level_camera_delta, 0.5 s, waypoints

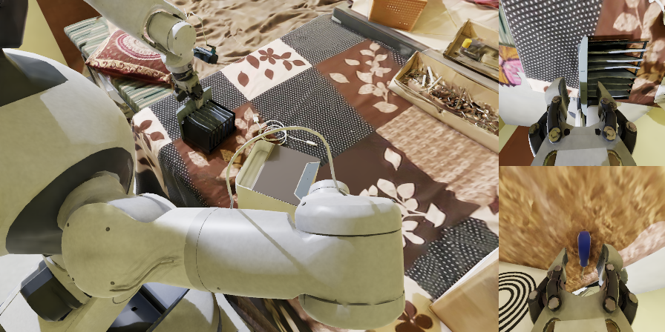R 180 826 329, 14 99 -2, -9 0 -100, 55. L -165 733 789, 9 99 12, 79 0 -61, 51. Camera 839, 0 80 60, 100 0 0

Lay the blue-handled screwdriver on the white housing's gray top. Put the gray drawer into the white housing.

R500500499500500500445 L500500500500500500449
